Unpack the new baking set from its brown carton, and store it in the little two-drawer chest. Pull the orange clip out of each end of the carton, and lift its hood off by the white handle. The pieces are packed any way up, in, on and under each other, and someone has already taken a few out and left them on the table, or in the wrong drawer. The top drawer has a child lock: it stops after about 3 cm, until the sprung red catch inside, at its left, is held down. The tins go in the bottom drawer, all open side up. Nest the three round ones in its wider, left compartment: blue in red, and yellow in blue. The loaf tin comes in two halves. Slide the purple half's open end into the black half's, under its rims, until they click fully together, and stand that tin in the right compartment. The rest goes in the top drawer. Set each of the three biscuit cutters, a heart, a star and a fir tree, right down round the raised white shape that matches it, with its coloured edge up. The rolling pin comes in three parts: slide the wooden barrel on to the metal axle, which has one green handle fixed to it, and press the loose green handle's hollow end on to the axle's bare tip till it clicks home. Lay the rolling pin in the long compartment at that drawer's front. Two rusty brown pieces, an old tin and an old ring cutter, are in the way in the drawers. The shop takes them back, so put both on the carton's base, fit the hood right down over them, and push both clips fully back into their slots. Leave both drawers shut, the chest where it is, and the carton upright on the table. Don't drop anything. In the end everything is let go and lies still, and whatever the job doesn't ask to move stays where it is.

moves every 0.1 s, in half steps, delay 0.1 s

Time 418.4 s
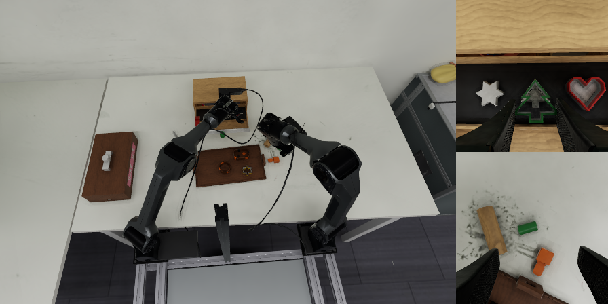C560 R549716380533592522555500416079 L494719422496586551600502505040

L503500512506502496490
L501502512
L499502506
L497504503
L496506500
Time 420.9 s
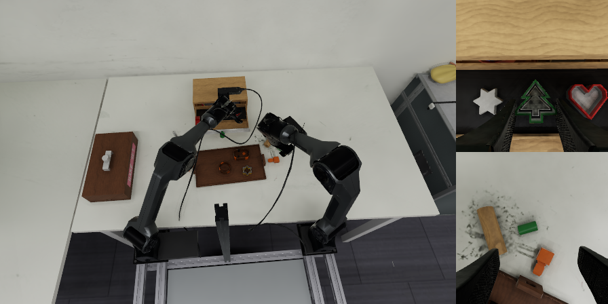C560 R549716380533592522555500416079 L494721424498585553600499504040

hold
L500504500
L500506500497500501490
L500508500
L500508500
L498510499
L498512499
L498514499
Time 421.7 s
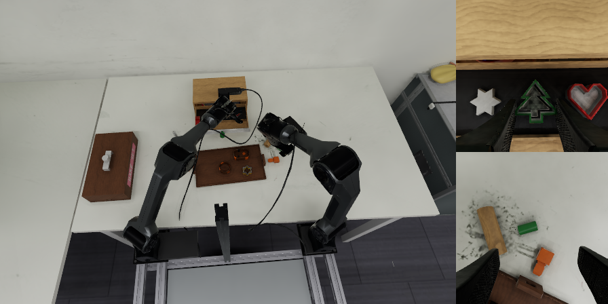C560 R549716380533592522555500416079 L494721424499585552600499503040

L498516499
L498514499
L498514499
L498512499
L498512499
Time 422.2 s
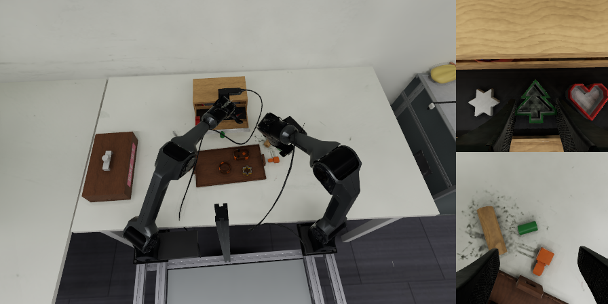C560 R549716380533592522555500416079 L495722424499585552600499503040

L498512499
L499510497
L499508497
L499506497
hold
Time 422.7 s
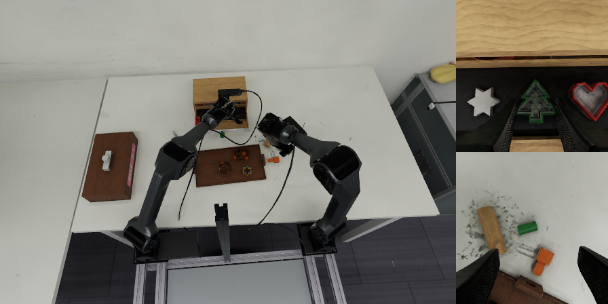C560 R549716380533592522555500416079 L494723424499585552600500503040

hold
hold
R474504484501490498505 L498502499500500500514
R451510468501480498505 L498502499500500500513
R432514456500474500507 L498500499500500500509
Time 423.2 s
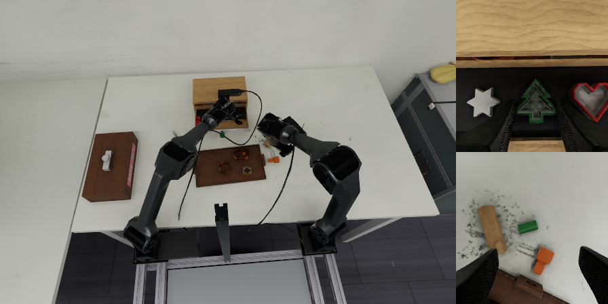C560 R548716379533592523556500417082 L494724424498585552600500503047

R429516454500472500505 L501494503
R428514456502470501506 L503470488
R427514458504470502500 L504448473
R428514456504470502506 L497428459502502492500
R429514458502470501500 L495416449502504486500
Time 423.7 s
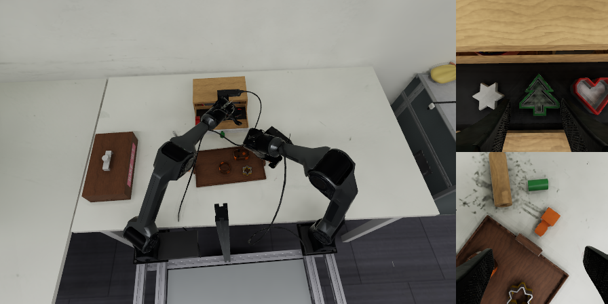C560 R533719370529592528571499429092 L493721422498586552600500504051

R430516457502470501500 L490416445503506475505
R430518457503470499500 L491418443505508465505
R426520455503470499500 L488418444505510460505
R425520452503468499500 L483418446508510459500
R446514469502478501500 L485416447508512459500
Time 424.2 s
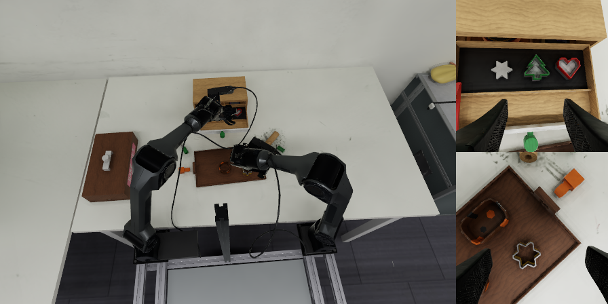C560 R518722360523591534584499446094 L490704409518583553598479499058

R469504486501486503500 L486416445508512459500
R485500500501494503500 L486416445507512461506
R490498502 L487416443507512461506
R491498500 L487416443508510459506
R493500501 L487416443506510459500
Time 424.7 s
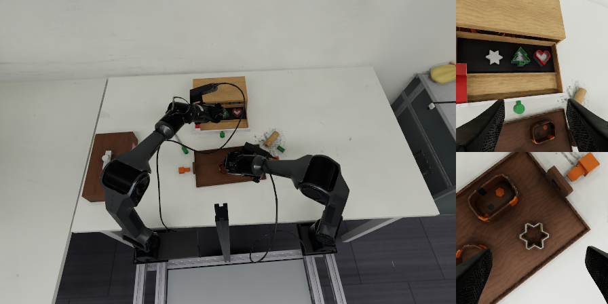C560 R515723358521592535587499450094 L486689398540574553590456493064

R493500501 L486414445506510459500
R496500500 L485414442508512459500
L486416439505514460506
L488418435505514460506
L488418435505514460506
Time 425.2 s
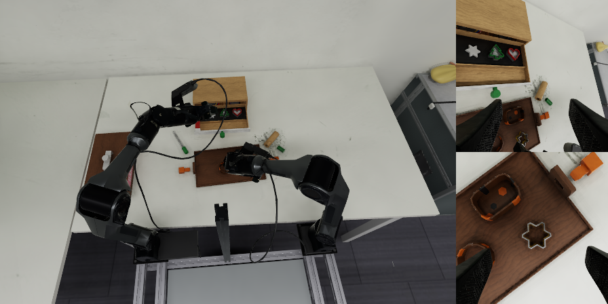C560 R514723358520592535587500451094 L481671386563556553572432486071

L488416435506514459500
L488414435508514459500
L489412433508516459500
L489412433508516459500
L489412433506516459500
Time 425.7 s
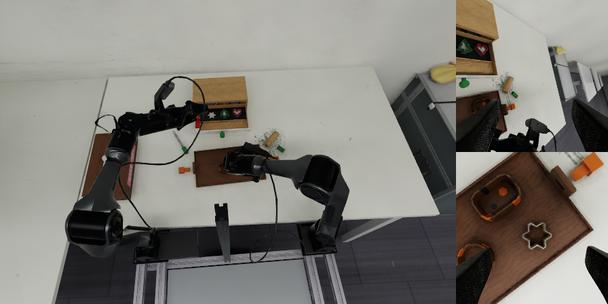C560 R514723358520592535587500451094 L476655375579535551551416480074

L487406428508516455500
L483398422508516453500
L491424443509514467500
L501454465507510481500
L506480483504506491500
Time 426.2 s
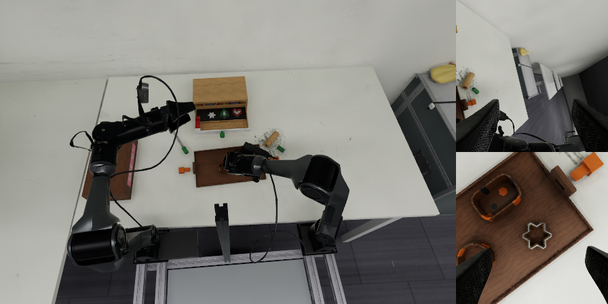C560 R514723358520592535587500451094 L473641365587515547529407476074

L505488489504504495500
L504490491504504495500
L504488491504504495500
L504490491503504497500
L503494495
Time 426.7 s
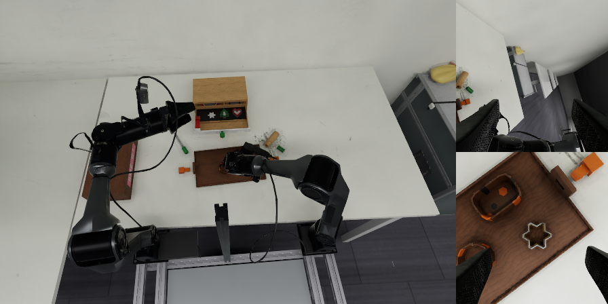C560 R514723358520592535587500451094 L473640364588512545526407475074

hold
hold
hold
hold
R503520508500500500492
R507538514500500500492
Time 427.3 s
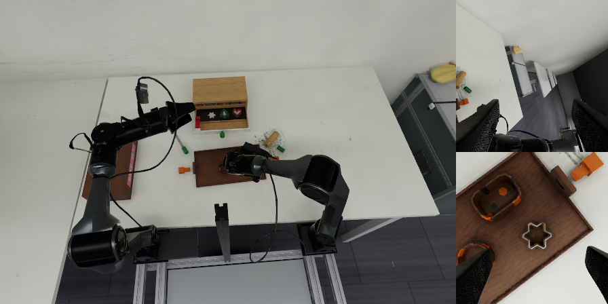C560 R514723358519592535587500451092 L473640363589512545525407474074

R507542514500500500485
R510540516501502498485
R510534516502504501485
R511530514502504501485
R510524511500504500486
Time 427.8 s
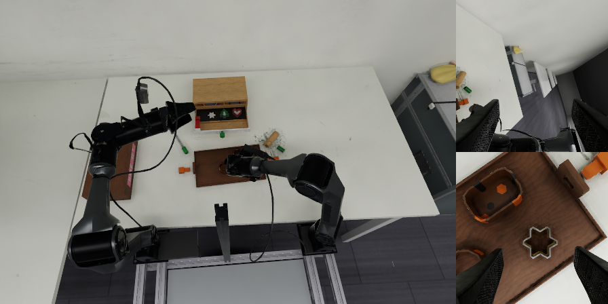C560 R514730360519591536589500454068 L473640363589512545525407474074

R508520510500504500492
R508520510
R508520510
R509520509
R509520509
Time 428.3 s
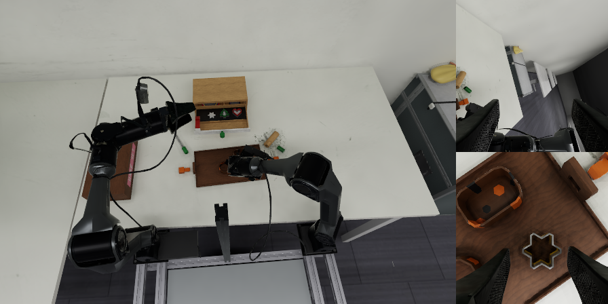C560 R515734362518591536589500454057 L473640363589512545525407474074

R508514506
R508508506
R507506503
R507504503
R507504503
R507504503
R505504503
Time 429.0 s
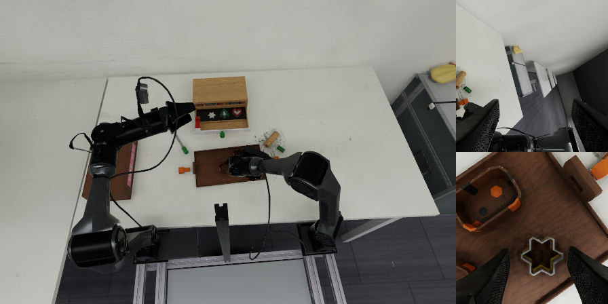C560 R516735362519591536588501453057 L473640363589512545525407474074

R504504502
hold
hold
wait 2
R500500500500500500492
R500500500500500500492
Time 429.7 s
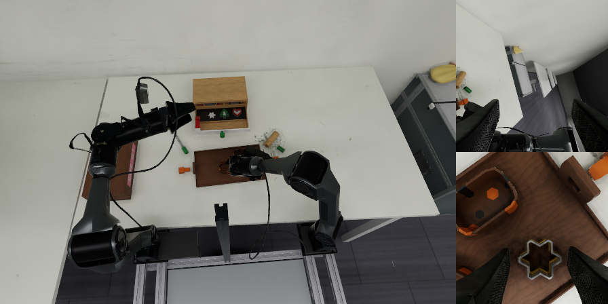C560 R516736363519591536588500452054 L473640363589512545525407474074

R500500500500500500485
R500498500500500500485
R500500500500500500485
R500500500500500500485
R500500500500500500492
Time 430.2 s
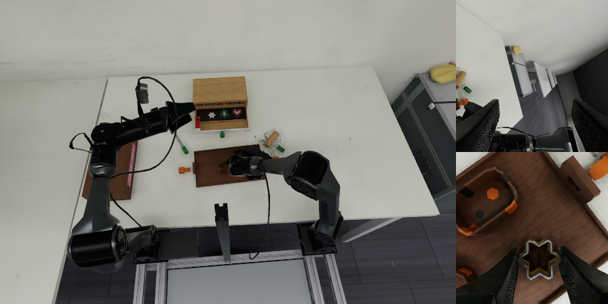C560 R516736363519591536588500452040 L473640363589512545525407474074

R500500500500500500492
R500500500500500500492
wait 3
R498486499498502504490 L507500503
R496470500497502507490 L513502506
R495458502495504511490 L517502510
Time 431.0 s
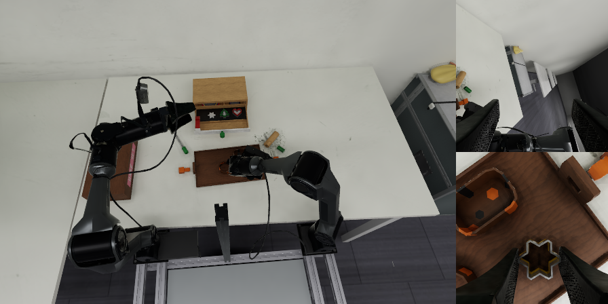C560 R516735363519592535587501452040 L474640363589512544525407473074

R493448501496504514490 L519502516
R485432504490508526490 L526504521
R479418503485512537490 L532506526
R473412505484514543490 L523504522
R472414503484514545490 L512502517
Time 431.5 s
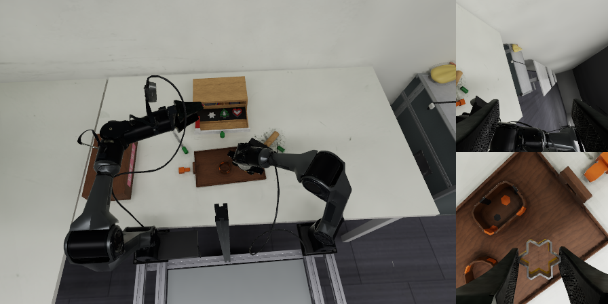C560 R514723364503596528582513445040 L479640365589512544525407473074

R473418501483512543490 L504502511
R473418501483512543490 L502502510
R473418501484510543490 L501502507
R473416501484510543490 L501502507
R473414501484510543490 L501502507
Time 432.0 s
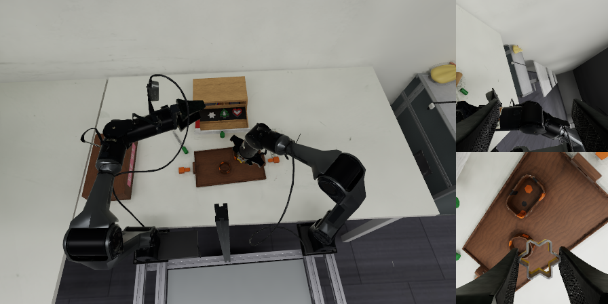C560 R510710365478596518569528434040 L480640366589512544525407473074

R471412500484510545490 L500500504
R470410499485510546490
R470408499484510548490
R469406501484510548490
R470406499484510548490
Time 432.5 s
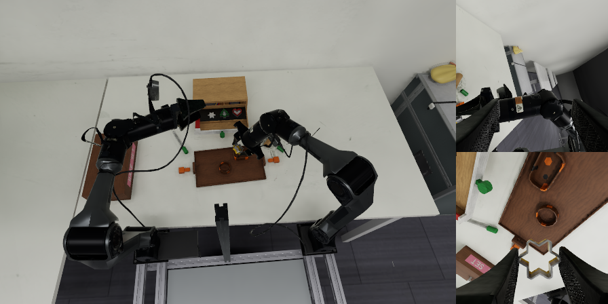C560 R506695367453587511552538423040 L480640366589512544526407474074

R470406499487510547490
R471406500487510547490
R471406500488510545490
R471404500488510545490
R472402498487510547490
